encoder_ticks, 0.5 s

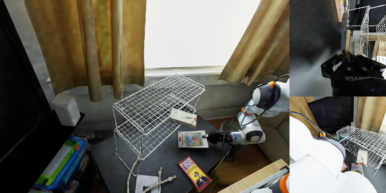R joints -40 90 -13 -77 81 94 -80, 434 -197 61, 48 81 -32, 17 28 95, 12. Camera 47 461 868, 72 -32 -62, -36 -93 7
1598,3075,1903,1174,2964,3112,1142,12

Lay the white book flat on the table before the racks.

1598,3075,1903,1174,2964,3112,1142,45
